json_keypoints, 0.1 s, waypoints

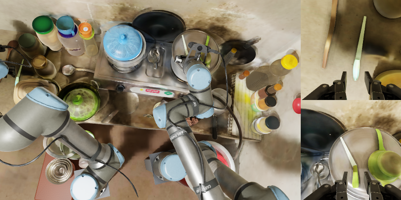R 459 -349 350, 59 -28 -76, -43 -90 0, 35. L 635 535 77, 0 -1 -100, -12 -99 1, 38. Camera 76 9 1203, 25 -16 -96, -21 -97 11
{"right": {"points": [387.9, -315.6, 440.7, 470.4, -324.5, 349.8, 446.8, -373.7, 349.6]}, "left": {"points": [634.9, 535.6, 196.7, 631.6, 505.6, 77.0, 638.5, 563.7, 76.5]}}

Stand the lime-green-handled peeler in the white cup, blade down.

{"right": {"points": [398.9, -320.9, 425.7, 481.2, -330.2, 334.7, 457.8, -378.8, 334.6]}, "left": {"points": [635.1, 535.2, 197.6, 631.9, 505.3, 77.8, 638.8, 563.3, 77.4]}}
